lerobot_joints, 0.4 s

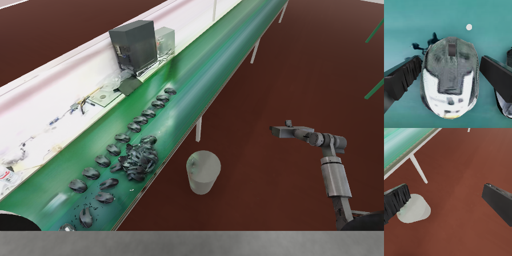R joints 106 -70 -70 -78 12 53 -10, 699 -505 337, 73 0 -69, 1 -100 0, 96. L joints 107 93 -148 -62 -6 31 -14, 46 786 23, 15 22 -96, 83 -55 0, 74. Torso joints 408. Base. Camera 63 2 1153, 61 -1 -79, 0 -100 1
{"right_j1.pos": 106.1, "right_j2.pos": -69.7, "right_j3.pos": -69.6, "right_j4.pos": -77.9, "right_j5.pos": 12.5, "right_j6.pos": 53.4, "right_j7.pos": -9.9, "right_grip.pos": 100, "left_j1.pos": 107.4, "left_j2.pos": 92.7, "left_j3.pos": -147.9, "left_j4.pos": -61.8, "left_j5.pos": -5.8, "left_j6.pos": 30.9, "left_j7.pos": -13.8, "left_grip.pos": 78, "t1.pos": 408.0, "forward.pos": 0.0, "left.pos": 0.0, "turn_left.pos": 0.0}

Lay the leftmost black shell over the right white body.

{"right_j1.pos": 106.1, "right_j2.pos": -69.7, "right_j3.pos": -69.6, "right_j4.pos": -77.9, "right_j5.pos": 12.5, "right_j6.pos": 53.4, "right_j7.pos": -9.9, "right_grip.pos": 99, "left_j1.pos": 107.9, "left_j2.pos": 92.6, "left_j3.pos": -147.2, "left_j4.pos": -61.7, "left_j5.pos": -5.8, "left_j6.pos": 30.7, "left_j7.pos": -14.4, "left_grip.pos": 83, "t1.pos": 408.0, "forward.pos": 0.0, "left.pos": 0.0, "turn_left.pos": 0.0}
